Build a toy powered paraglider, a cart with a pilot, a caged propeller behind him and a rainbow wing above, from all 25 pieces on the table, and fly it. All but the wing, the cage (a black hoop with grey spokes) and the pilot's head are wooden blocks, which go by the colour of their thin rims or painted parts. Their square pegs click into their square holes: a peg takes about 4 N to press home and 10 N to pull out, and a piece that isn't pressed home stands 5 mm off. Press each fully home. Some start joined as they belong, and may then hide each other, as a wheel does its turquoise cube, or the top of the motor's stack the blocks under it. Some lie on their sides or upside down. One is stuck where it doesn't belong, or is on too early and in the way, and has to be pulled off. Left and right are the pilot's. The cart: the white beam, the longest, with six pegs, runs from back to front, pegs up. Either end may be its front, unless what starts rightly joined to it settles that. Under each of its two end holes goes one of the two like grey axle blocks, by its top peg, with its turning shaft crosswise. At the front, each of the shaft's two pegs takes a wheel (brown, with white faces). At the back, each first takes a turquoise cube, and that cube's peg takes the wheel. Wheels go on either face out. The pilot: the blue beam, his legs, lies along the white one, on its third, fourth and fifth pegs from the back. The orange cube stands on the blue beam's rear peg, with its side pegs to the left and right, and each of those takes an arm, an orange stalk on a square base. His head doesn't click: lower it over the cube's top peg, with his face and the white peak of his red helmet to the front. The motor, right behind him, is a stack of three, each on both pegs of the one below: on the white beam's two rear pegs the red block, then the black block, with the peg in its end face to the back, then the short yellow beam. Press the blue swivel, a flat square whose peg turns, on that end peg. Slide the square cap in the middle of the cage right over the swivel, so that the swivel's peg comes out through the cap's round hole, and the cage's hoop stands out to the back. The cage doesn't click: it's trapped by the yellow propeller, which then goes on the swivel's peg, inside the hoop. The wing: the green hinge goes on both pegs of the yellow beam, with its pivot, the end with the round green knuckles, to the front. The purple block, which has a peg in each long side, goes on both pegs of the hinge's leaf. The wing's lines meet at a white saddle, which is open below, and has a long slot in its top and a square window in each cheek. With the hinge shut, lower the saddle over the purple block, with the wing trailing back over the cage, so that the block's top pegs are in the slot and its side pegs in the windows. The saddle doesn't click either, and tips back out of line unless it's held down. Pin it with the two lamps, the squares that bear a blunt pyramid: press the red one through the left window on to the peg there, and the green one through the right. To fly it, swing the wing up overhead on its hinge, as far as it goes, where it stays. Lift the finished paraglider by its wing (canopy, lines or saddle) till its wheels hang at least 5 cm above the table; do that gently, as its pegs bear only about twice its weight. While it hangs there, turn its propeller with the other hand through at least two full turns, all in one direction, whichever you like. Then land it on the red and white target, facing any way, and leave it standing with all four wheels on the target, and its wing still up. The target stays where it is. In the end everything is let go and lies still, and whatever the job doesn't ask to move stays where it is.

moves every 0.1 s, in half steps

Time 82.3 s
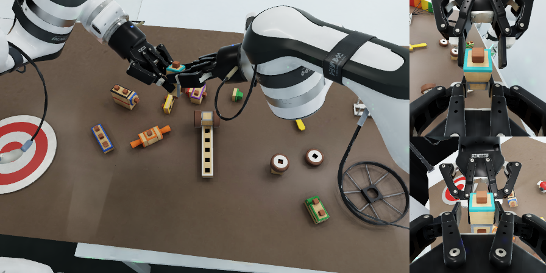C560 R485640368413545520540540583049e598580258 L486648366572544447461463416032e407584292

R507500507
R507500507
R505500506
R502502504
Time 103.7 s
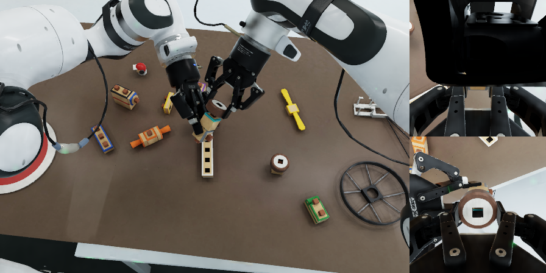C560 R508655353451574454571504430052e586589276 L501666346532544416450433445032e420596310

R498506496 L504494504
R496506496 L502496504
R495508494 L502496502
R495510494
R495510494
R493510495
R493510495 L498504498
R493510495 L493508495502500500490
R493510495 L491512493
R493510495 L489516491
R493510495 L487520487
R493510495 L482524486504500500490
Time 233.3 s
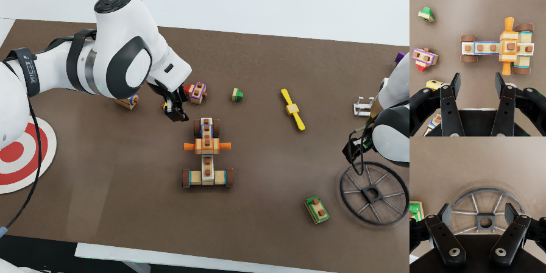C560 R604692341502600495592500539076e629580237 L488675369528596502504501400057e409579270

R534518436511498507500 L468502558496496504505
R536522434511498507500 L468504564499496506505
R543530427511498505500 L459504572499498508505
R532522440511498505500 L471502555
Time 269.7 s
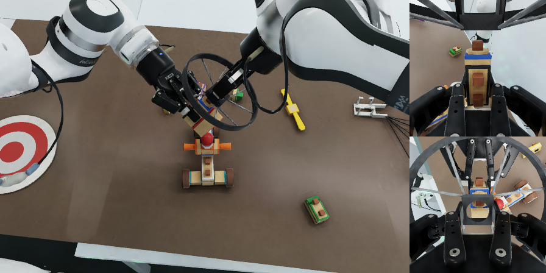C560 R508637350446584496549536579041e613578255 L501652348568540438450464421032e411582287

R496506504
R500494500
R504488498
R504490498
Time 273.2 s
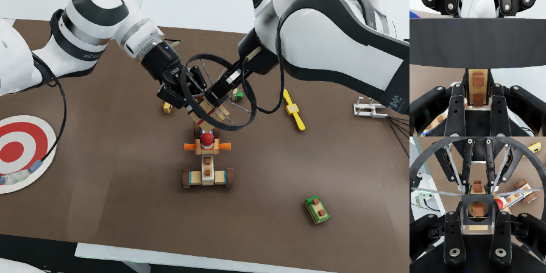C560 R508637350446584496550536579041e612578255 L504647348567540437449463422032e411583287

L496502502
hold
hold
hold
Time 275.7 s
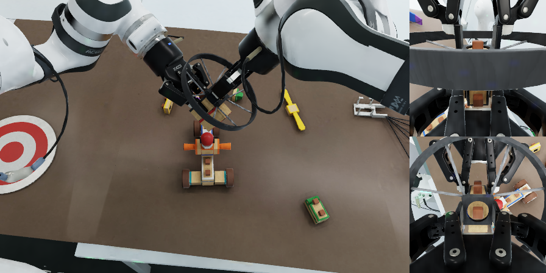C560 R508636350446584496550536579041e613578255 L505645348565541437448463423032e412583288

L502496502
hold
hold
R498500502500500500517
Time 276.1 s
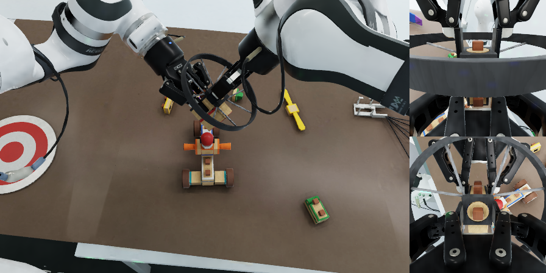C560 R508636350446584496549536579041e613578255 L505645348565541437448463423032e412583288

R498500502500500500517
R498500502500500500517
R498500502500500500512
R500500504 L502504498
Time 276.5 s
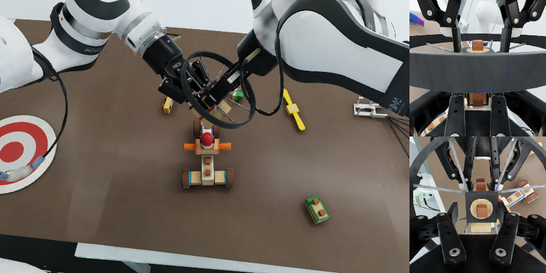C560 R507637350446584495549536579058e613578255 L505644349566541437449463422032e411583288

R503498506 L503504494
R503498506 L503504494
R503500506 L502504496
R503498506 L500504498
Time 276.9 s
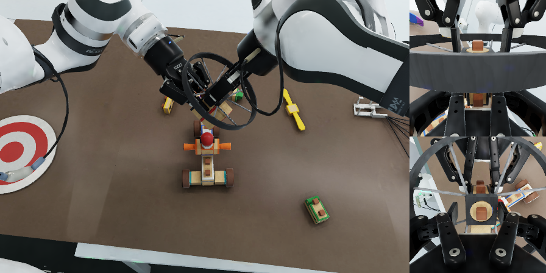C560 R507637350446584495549536579058e613578255 L505645348566541437449463422032e412583288

R503498506
R503498506
R515478505
R527456505
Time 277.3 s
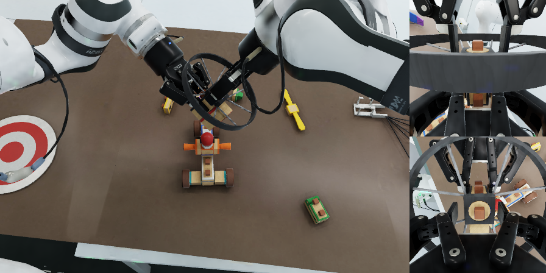C560 R508636351446584496550536579058e613578255 L505645348566541437449463422032e412583288

R543436506
R559420502
R556428496
R569458505495502494500 L483510496
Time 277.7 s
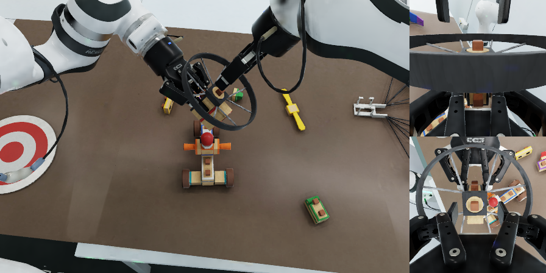C560 R514627353446584497550535579058e615578255 L505645348566541437449463422032e411583287

R578492516493506491500 L467522491
R572510519493508489500 L461526490
R569530525493510487500 L444534484
R565542530492512485500 L430542479
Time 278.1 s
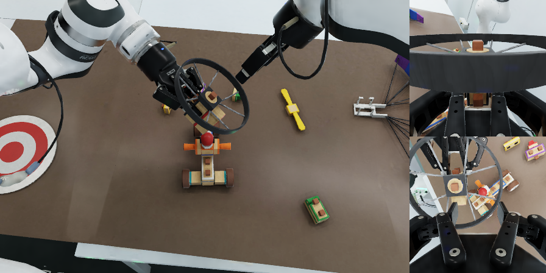C560 R524628357450586497556535575058e616579255 L501649347568540438450462422032e410582286

R564554534492514483500 L417548474
R564566540492514481500 L413550471
R563574542492514481500 L412550469502506502490
R561578542492514479500 L414546468502508502490
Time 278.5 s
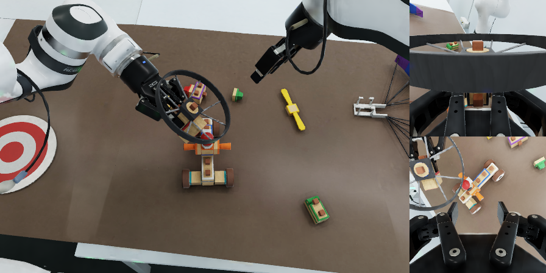C560 R532635362455589497563534570058e614579256 L492655345569539439451463421032e409581283

R558580540492516479500 L427538471502508502490
R556580541494516479500 L439530474502508502490
R556580541494516481500 L447524475502508502490
R554580541494516481500 L460516480502510504490
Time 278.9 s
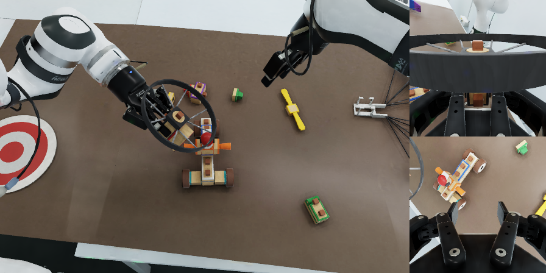C560 R542648369464593497572530563058e608579259 L484660343570539440452464420032e407581282

R555582545496516480500 L470510483502510504490
R551582545496516482500 L477504486502510504490
R549584547498518482500 L479502488502510504490
R547586548498518482500 L481504488500510504490
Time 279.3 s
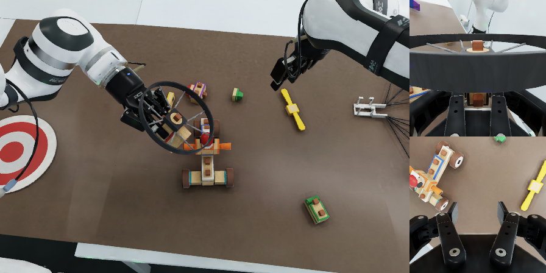C560 R549657374471596497578525557058e603580261 L483661343569539440452464420032e407580281

R545584546498518484500 L481504488500508502490
R543586544498518484500 L485502493500506502490
R541586544497518486500 L490500497
R539586544497518488500 L496500498
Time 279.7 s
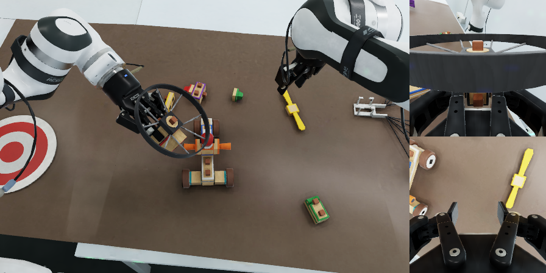C560 R557671380481598498586517548058e595582266 L480661341567540438450463422032e407580281

R539588546499520488500e450528543 L500498500
R539590546499520486500e452530545
R535588545499520488500
R530590543499518488500
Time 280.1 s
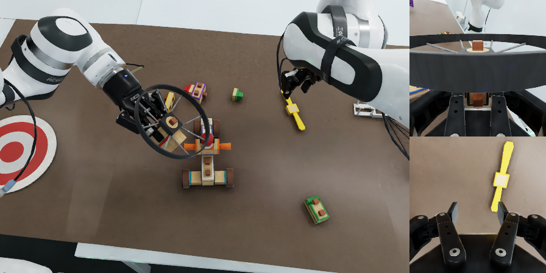C560 R565683386490599499591510539058e588586271 L480661341567540437449463422032e407580281

R528590543501518488500 L500500504
R524588542501518488500
R513566533501514492500
R507560529499512494500
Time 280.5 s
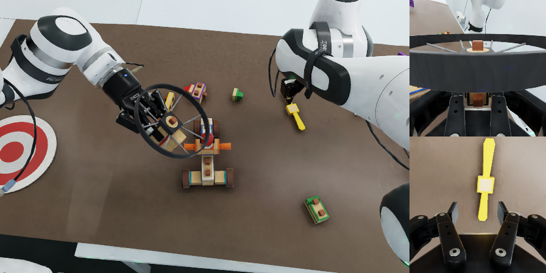C560 R570695389497600499595503532058e582591276 L480661341567541438449463422032e407580281

R503552528502510498500
R503550528502508498500
R503546526502508498500
R502542522500506500500
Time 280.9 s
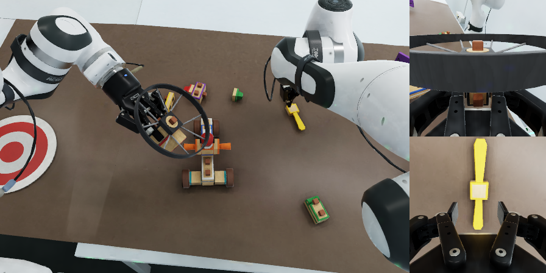C560 R572702391500600500596500529058e579594279 L480661341567541438449463422032e407580281

R498530518
R494526517
R491522515
R491524515
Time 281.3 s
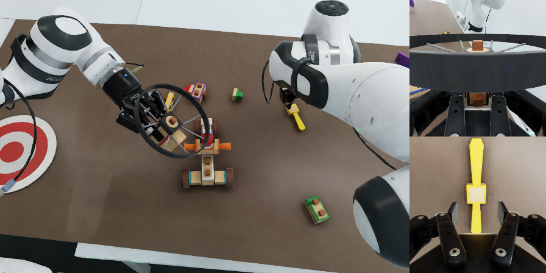C560 R572705392501600499596499527058e577595281 L480661341567541438449463422032e407580281

R491526513
R491528513
R491526513
R493520511
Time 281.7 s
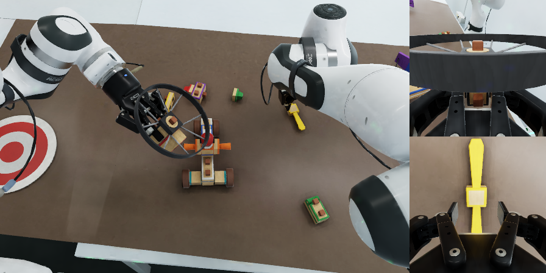C560 R572707392501600499596499527058e576596282 L480661341567541438449463422032e407580281

R493516511
R493510511
R491508511
R491508511
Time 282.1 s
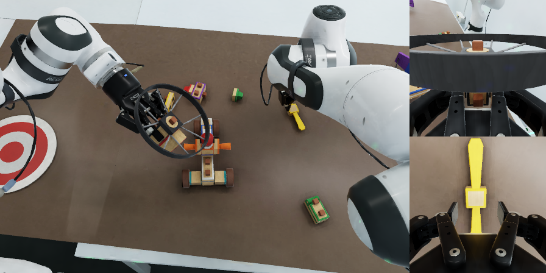C560 R572708393501600499596499526058e576597282 L480661341567540438449463422032e407580281

R491508511
R495508509
R497506508
R499504506
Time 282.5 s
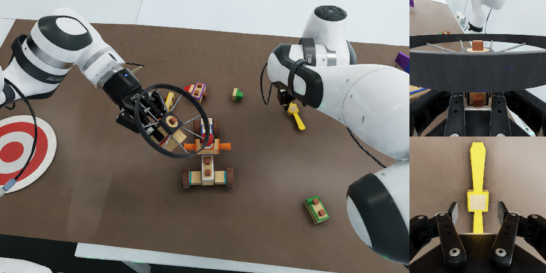C560 R571709394499600500596501526058e576597283 L480661341567540437449463422032e407580281

hold
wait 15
R502504496
R502510496500502500500
R502516496
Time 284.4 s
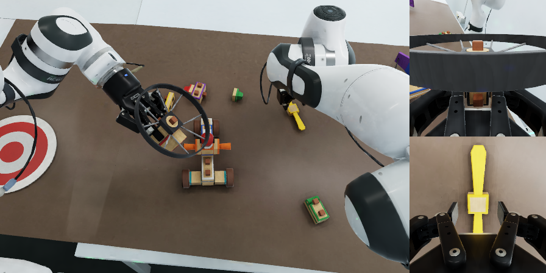C560 R571709394499600500596501527058e576598284 L480661341567540437449463422032e407580281

R502522496
R502528498
R500526500
R500526502
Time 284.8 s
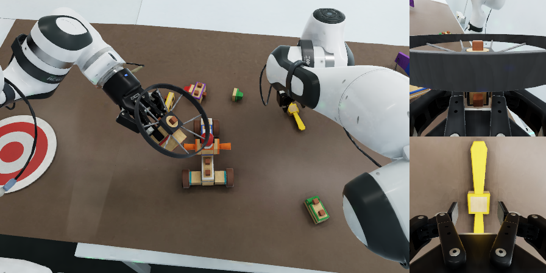C560 R571711393499600499596501526058e575598284 L480661341567540437449463422032e407580281

R502526504
R502520504
R502514504
R502510504
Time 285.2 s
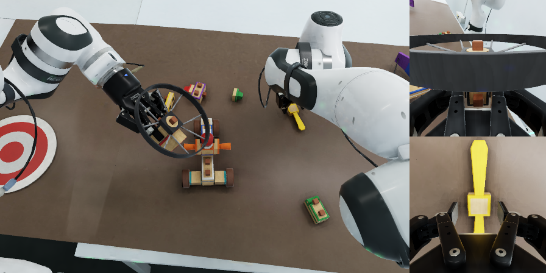C560 R571713393499600499596501526058e575599284 L480661341567540437449463422032e407580281

R502508504
R502508504
R502508504
R502508504
R502508502
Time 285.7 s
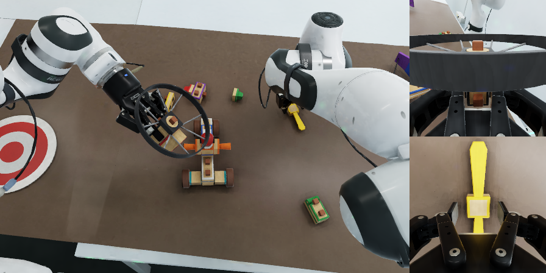C560 R571713394499600500596501526058e575599284 L480661341567540437449463422032e407580281

R502504502500500500460
R500502500500500500460
R500500500500500500460
R498500500500500500460
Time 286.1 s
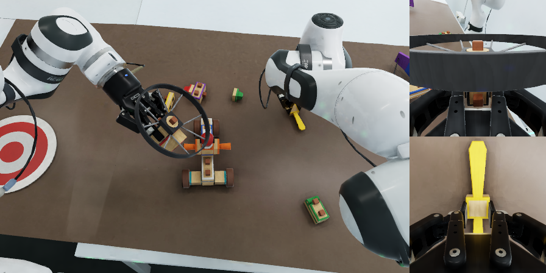C560 R571714394499600500596501526031e575599285 L480661341567540437449463422032e407580281

R498500500500500500469
R500500500500500500469
R500500500500500498469
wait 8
R500474500
R498450500500500500490
R489422493501494506490
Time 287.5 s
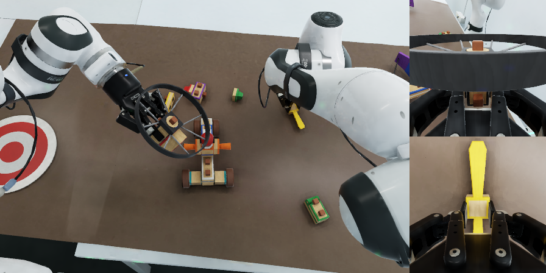C560 R570712395499600501596501527031e575599284 L480661341567540437449463422032e407580281

R484400483499488514490
R479392472500484518490
R474386460500480524490
R471386453501478526490
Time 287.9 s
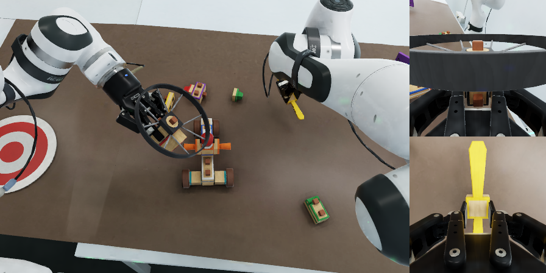C560 R566700396492600503594507533031e579594281 L480661341567540437449463422032e407580281

R466388445501476528490
R477418448498482520490
R472424444498482522490
R466424445500480524490
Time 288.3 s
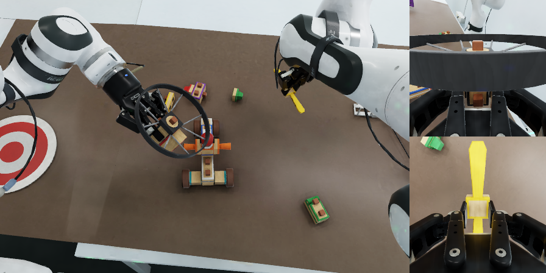C560 R562688393482598503590515541031e585589276 L480661341567540437449463422032e407580281

R458416442503478526490
R467430447500482522490
R460424444501482526490
R458420442503480528490
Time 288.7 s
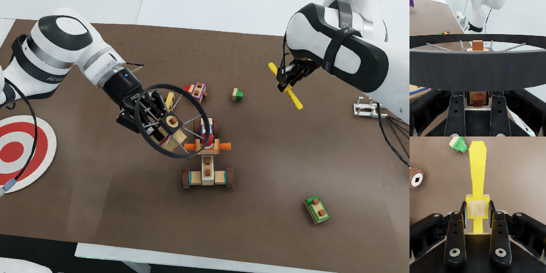C560 R557679390475597504585520550031e590586272 L480661341567540437449463422032e407580281

R450412441503478532490
R460430446503484528490
R458426444503482528490
R454424442505482530490
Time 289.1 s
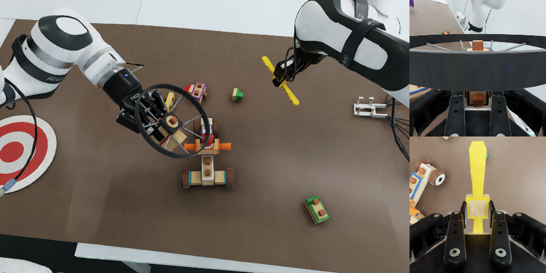C560 R551670387465594505578526557031e595583267 L480661341567540437449463422032e407580281

R444416439505478532490
R456432444503482528490
R456430442505482528490 L503498514502500502490
R454426442505482530490 L509496525503500506490
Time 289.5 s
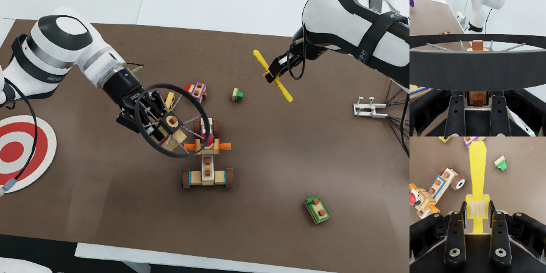C560 R544661383456590505570531564031e600581264 L480661341567541438450463422032e407580281

R446418439507480531490 L512496539505500508490
R458432446507484525490 L512500535505502508490
R454432444507484527490 L517506551507502511490
R450430443509482529490 L525508566508500517490
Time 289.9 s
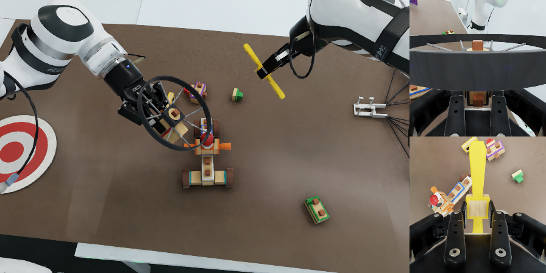C560 R538653380448585505563534570031e603580261 L481659345565544439451463421032e407581282

R442424442511480531490 L530508579510500521490
R457438450509486525490 L527508566508500515490
R453438450511486527490 L533504569508500515490
R445438451513486529490 L535502573508500517490
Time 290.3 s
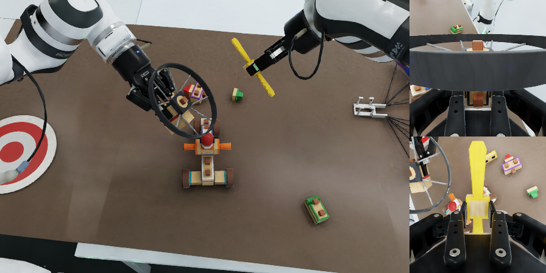C560 R530645376440580505554536576031e607579258 L484657353562552441455462419032e408582286

R436434448515484531490 L540498580510500521490
R451446453511488525490 L535500567510500517490
R453458454508488523490e527496473 L538496558507500513490
R458468460508490521490e522496478 L537496549507500511490
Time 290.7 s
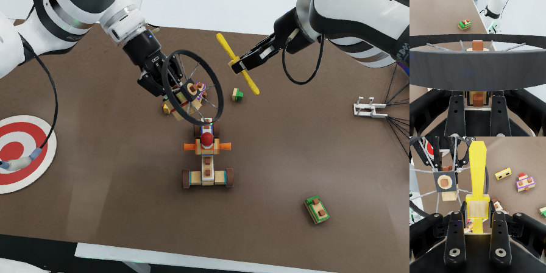C560 R519638372431573506545536582031e608579257 L489655361557560444459462417032e411584291

R460474466508492519490 L536494543507500511490
R467480471508494517490 L534494539507500511490
R475480472506494516490 L530496535507500509490
R484488478503496512490 L525500528505500506490
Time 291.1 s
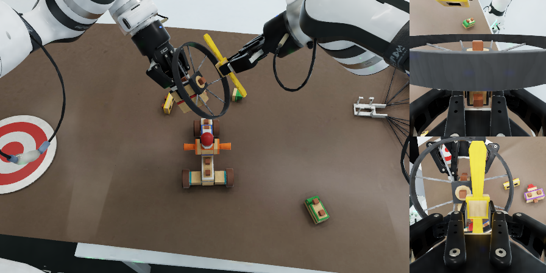C560 R513637369427569506540535585031e608579256 L493652364553565446461462416032e412585293

R488492481501498510490 L523502524
R490498483501498508490 L520504520
R488500485501498508490 L520502518
R487504489501500506490 L520502516
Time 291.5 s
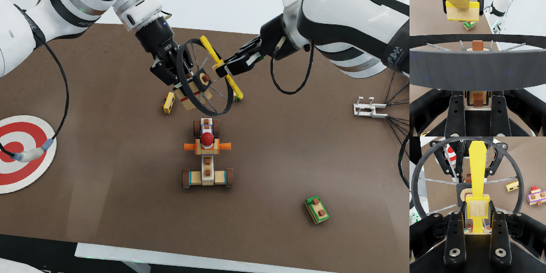C560 R511637368426568505539536585031e607579256 L495651365553565446461462416032e413585294

R487504491501500506490 L520502516
R489502493 L516504515
R493500493 L512508515
R495498494 L510510515
